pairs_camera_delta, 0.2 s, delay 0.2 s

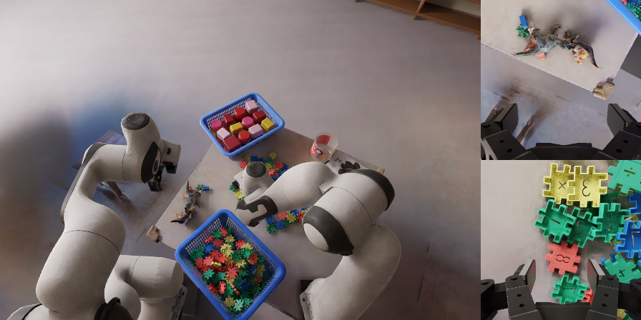R 47 199 1248, -2 51 86, 79 -51 32, 51. L -276 61 1014, -3 49 87, -8 87 -49, 85. Camera 1217, 1 -51 -86

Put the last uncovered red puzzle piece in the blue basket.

R: position x=-1 y=+6 z=+15 rotation rx=+0.1 ry=-0.1 rz=+0.0 grip=+1
